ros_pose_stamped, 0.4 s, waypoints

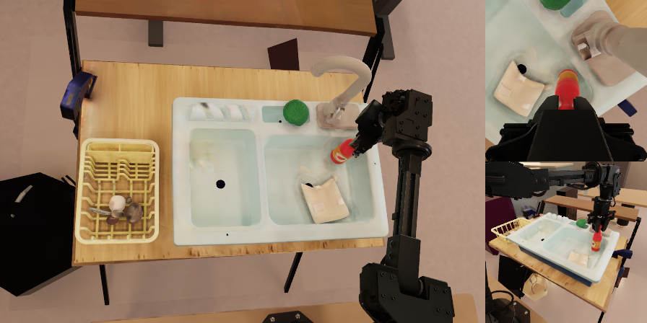R 355 -122 138, -3 1 -100, 74 -67 -3, 15. Camera 158 244 775, 25 -22 -94, -10 -97 20
pose: {position: {x: 0.3554, y: -0.1221, z: 0.1382}, orientation: {x: -0.913, y: -0.407, z: 0.014, w: 0.012}}
gripper: {position: 0.0147}

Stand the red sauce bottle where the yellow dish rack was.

pose: {position: {x: 0.3543, y: 0.0428, z: 0.2042}, orientation: {x: -0.903, y: -0.430, z: 0.004, w: 0.004}}
gripper: {position: 0.0000}
